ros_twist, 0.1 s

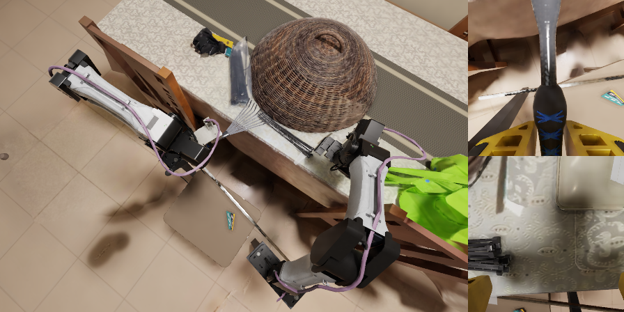R 407 -166 74, 21 7 -98, 13 -99 -4, 93. L 98 162 89, 35 -8 -93, -12 -99 4, 20. Camera 35 -62 809, 17 18 -97, 74 -68 0

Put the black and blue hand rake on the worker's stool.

right_twist: {linear: {x: 0.142, y: -0.022, z: 0.047}, angular: {x: -0.01, y: -0.08, z: -0.08}}
right_gripper: {position: 0.094}
left_twist: {linear: {x: -0.111, y: -0.077, z: -0.056}, angular: {x: 0.03, y: 0.01, z: -0.45}}
left_gripper: {position: 0.013}
